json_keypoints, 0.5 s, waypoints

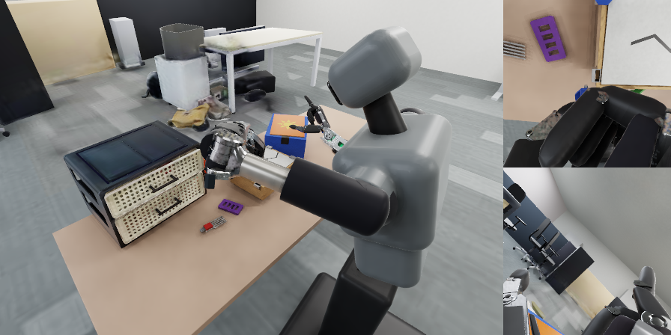R 392 -279 241, 88 32 35, -4 -69 73, 104, tips 23 -34 158, 11 101 145, -2 34 79, -16 33 80, -26 24 71. L 362 38 151, -11 1 -99, -4 -100 -1, 13, tips -24 31 159, -10 53 146, 2 34 81, 17 33 81, 27 23 72. Camera -56 613 679, 49 -64 -59, -80 -61 0
{"right": {"points": [286.9, -317.8, 199.1, 395.0, -236.7, 196.3, 389.9, -321.7, 286.4], "thumb": [22.7, -34.0, 157.7], "index": [11.4, 100.8, 144.7], "middle": [-1.9, 34.0, 79.4], "ring": [-16.1, 33.3, 79.9], "little": [-25.7, 24.3, 71.3]}, "left": {"points": [374.8, 36.4, 270.1, 361.0, 21.7, 150.6, 362.3, 54.3, 150.9], "thumb": [-23.6, 30.9, 158.5], "index": [-10.1, 52.6, 146.0], "middle": [1.6, 33.9, 80.9], "ring": [17.0, 32.6, 80.6], "little": [26.6, 23.3, 71.8]}}

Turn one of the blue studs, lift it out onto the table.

{"left": {"points": [365.4, 85.9, 184.9, 417.5, 62.1, 79.0, 420.7, 81.8, 78.0], "thumb": [-23.6, 30.8, 158.6], "index": [-10.1, 51.9, 145.8]}}
